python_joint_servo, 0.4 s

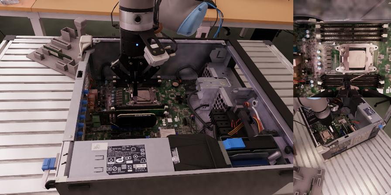R joints 53 -107 146 -138 -84 -36, 351 -60 85, 17 1 -98, 0 100 1, 0. Camera 766 -97 483, -69 12 -71, 9 99 8
arm.servo_j([0.924, -1.864, 2.551, -2.400, -1.462, -0.636])
arm.gripper.move(0.000)

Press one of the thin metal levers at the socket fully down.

arm.servo_j([0.918, -1.796, 2.552, -2.470, -1.463, -0.642])
